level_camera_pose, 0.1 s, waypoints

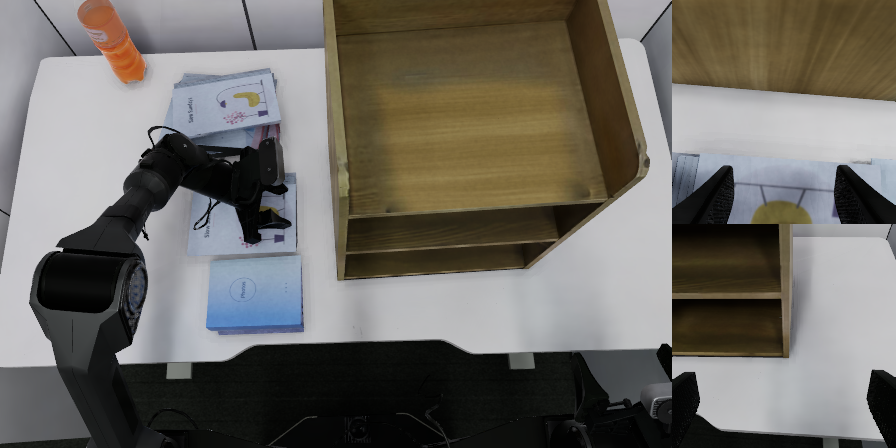R 329 698 66, -9 50 86, 100 2 9, 99. L -106 886 335, 60 80 -1, 11 -10 -99, 57. Camera 957, -2 95 32, 100 2 0
R582675266491550586600502509099 L473722334560580499511490401057

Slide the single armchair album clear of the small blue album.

L475722333562579496509488401056
